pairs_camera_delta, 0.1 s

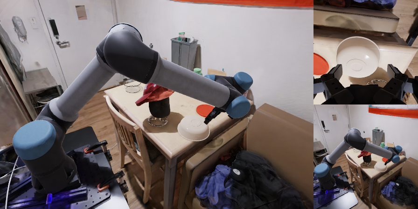R 288 75 903, -21 61 77, -73 42 -54, 85. Camera 754, 0 -83 -56

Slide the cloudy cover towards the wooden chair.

position x=+27 y=+70 z=+65 rotation rx=+1.1 ry=+2.2 rz=+6.4
